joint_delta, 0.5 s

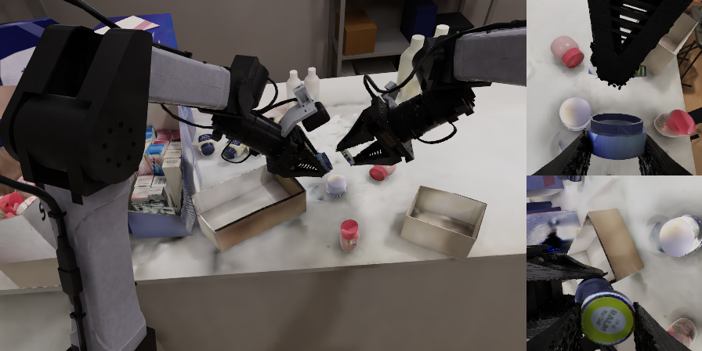R joints 9 121 95 -55 -51 16, 403 -27 127, -2 78 -62, -6 -62 -78, 38. L joints -11 112 76 -32 48 50, 387 27 108, 9 -78 -61, -95 -24 18, 35. Camera -89 0 549, 70 19 -69, 17 -98 -9

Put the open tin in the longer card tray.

R470406458413762535489 L482488603294241445488
